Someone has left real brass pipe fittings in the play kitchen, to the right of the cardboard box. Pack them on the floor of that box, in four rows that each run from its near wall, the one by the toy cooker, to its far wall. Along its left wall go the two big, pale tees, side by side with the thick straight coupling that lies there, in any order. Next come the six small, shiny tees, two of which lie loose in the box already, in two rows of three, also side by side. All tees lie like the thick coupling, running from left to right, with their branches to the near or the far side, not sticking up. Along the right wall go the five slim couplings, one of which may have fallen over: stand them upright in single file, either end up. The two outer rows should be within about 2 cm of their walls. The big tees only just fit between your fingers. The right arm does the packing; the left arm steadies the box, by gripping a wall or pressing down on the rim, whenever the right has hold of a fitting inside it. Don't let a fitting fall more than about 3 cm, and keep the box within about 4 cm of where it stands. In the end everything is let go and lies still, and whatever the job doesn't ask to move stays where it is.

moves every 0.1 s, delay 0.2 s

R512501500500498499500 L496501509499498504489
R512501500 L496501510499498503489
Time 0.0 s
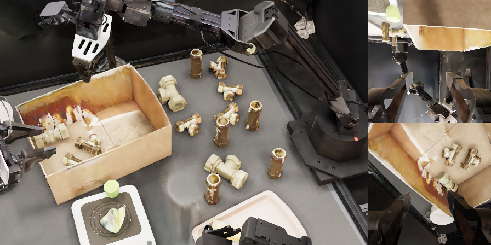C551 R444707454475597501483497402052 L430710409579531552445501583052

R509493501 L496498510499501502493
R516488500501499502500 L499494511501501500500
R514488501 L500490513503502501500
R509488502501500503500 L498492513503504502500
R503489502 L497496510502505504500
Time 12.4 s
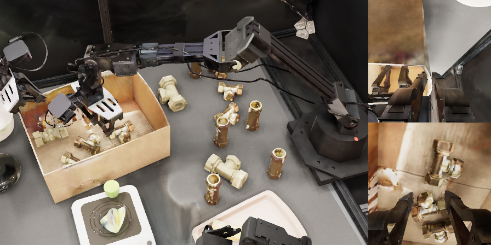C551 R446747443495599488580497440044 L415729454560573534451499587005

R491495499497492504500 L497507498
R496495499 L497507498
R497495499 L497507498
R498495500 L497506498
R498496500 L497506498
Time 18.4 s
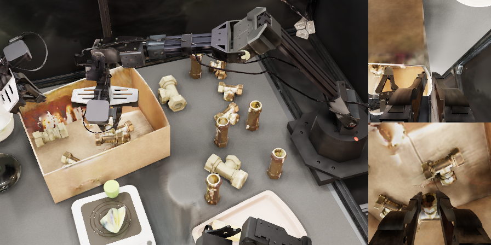C551 R456743439503599483598501519018 L415729454560573534451499587005

R524527494499482497490 L497507498
R516527497500492498490 L497506498
R509525500500496498490 L497506498
R505520501 L497506498
R506519502500499497490 L497507498
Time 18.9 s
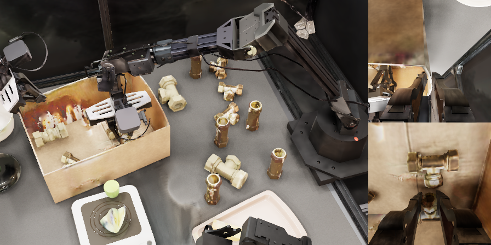C551 R462750438507598483589502546018 L415729454560573534451499587005

R507519501500499496490 L497507498
R508517501500499496490 L497507498
R508517501500499496490 L497506498
R508518501500499496490 L497506498
R509517501500499495490 L497506498
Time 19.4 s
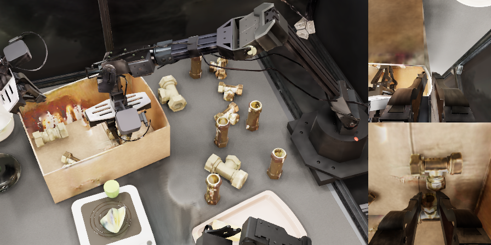C551 R462750438506598483589503546018 L415729454560573534451499587005

R508517501500500495490 L497507498
R507513500500500496490 L497507498
R505508500 L497507498
R503504500 L497506498
R501502500 L497506498
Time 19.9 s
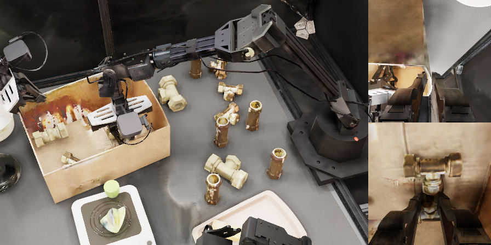C551 R464754438509598483588500547018 L415729454560573534451499587005

L497506498
L497507498
L497507498
L497506498
R500499500500500500523 L497506498
R500499500500500500523 L497506498
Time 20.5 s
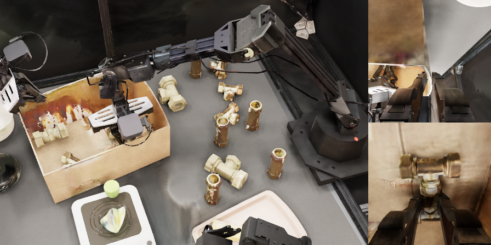C551 R464754438510598483588499547018 L415729454560573534451499587005

R499499500500500500519 L497507498
R499499500 L497507498
L497506498
L497506498
L497506498
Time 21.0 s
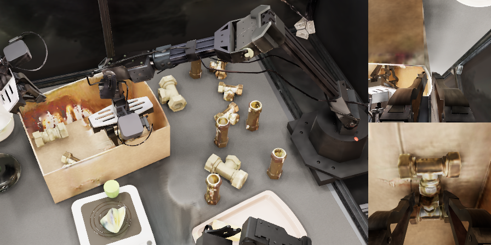C551 R464754438510598483588499547040 L415729454560573534451499587005

R498488500 L497507498
R499476500 L497507498
R500454501501505500500 L497507498
R498434502502510501500 L497506498
R501423506505521502505 L497506498
R506424510507529502505 L497506498
R516436520507533502500 L497507498
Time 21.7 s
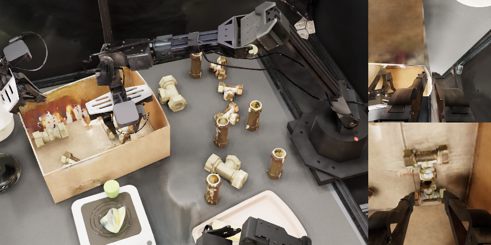C551 R465735439510598485595495530043 L415729454560573534451499587005

R523449529507533502500 L497507498
R535469543507536502500 L497506498
R544484556507540502500 L497506498
R548494561506543503500 L497506498
R549500561505544504500 L497507497
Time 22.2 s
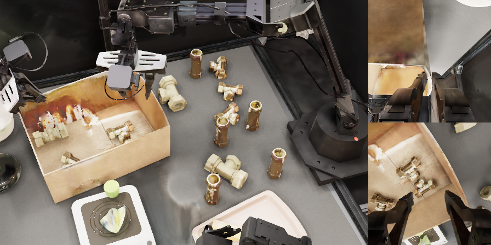C551 R475719452502600492598496481044 L415729454560573534451499587005

R549502560505544505500 L497507498
R549503560505543505500 L497507498
R549504559504543506500 L497507498
R549505559503543506500 L497506498
R548508558502543507500 L497506498
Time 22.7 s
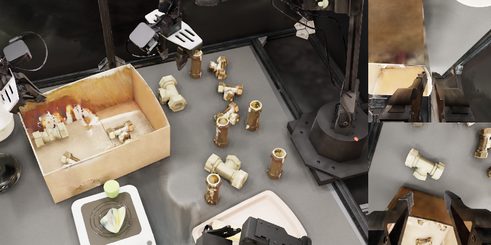C551 R494720479493600501564505423044 L415729454560573534451499587005

R547511555501542508500 L497506498
R539524546500538508500 L497507498
R531534537500534508500 L497507498
R520547522499525506500 L497506498
R512554512499517504500 L497506498
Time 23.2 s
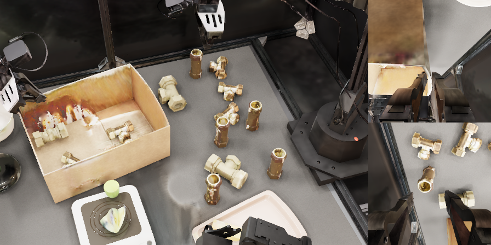C551 R512726503484598509506510401044 L415729454560573534451499587005

R507552505499509501500 L497506498
R505545502499504500500 L497507498
R505529501 L497507498
R505517500 L497507498
R503509500 L497506498
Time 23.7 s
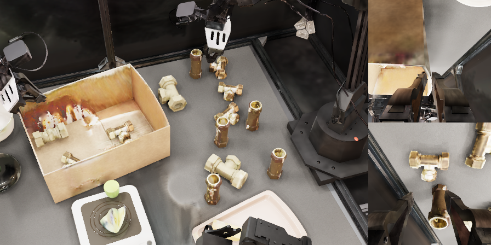C551 R514743506481598512492510401044 L415729454560573534451499587005

R503508499 L497506498
R503505499 L497506498
R502503500 L497507498
R501502500 L497507498
L497507498
